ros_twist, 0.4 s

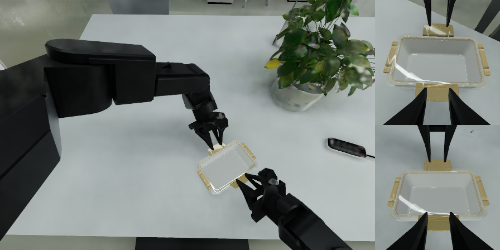R 315 -132 106, 69 42 -58, 52 -86 0, 30. L 428 -62 97, -64 -38 -66, -52 86 1, 30. Base. Camera 221 27 593, 49 0 -87, 1 -100 0

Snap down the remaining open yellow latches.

right_twist: {linear: {x: -0.009, y: -0.006, z: -0.019}, angular: {x: -0.02, y: 0.02, z: 0.00}}
right_gripper: {position: 0.030}
left_twist: {linear: {x: 0.012, y: 0.003, z: -0.013}, angular: {x: 0.03, y: -0.07, z: 0.00}}
left_gripper: {position: 0.030}
cmd_vel: {linear: {x: 0.000, y: 0.000}, angular: {z: 0.000}}
